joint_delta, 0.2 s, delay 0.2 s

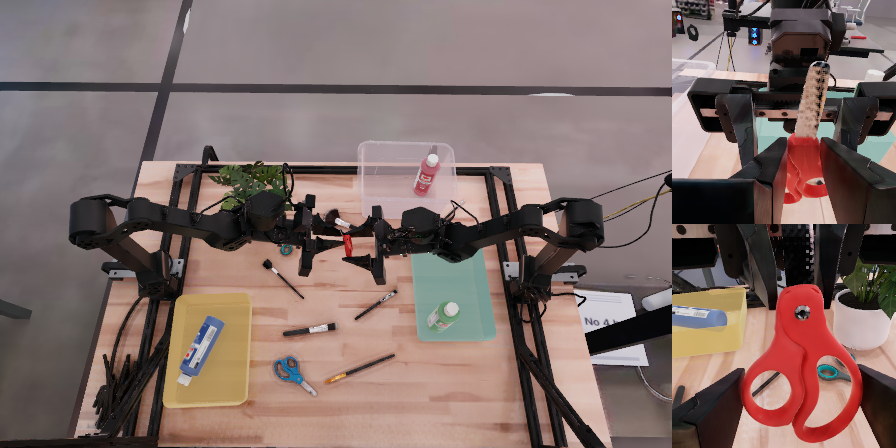R joints -12 97 37 45 -11 1, 61 -7 158, 0 97 -25, 100 -2 -6, 56. L joints 15 90 40 34 15 0, 63 12 202, -2 -97 -23, -100 1 7, 18. Camera -296 18 1035, 43 0 -90, 1 -100 0

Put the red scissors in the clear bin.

R500500500502500500460 L500500500500499500516
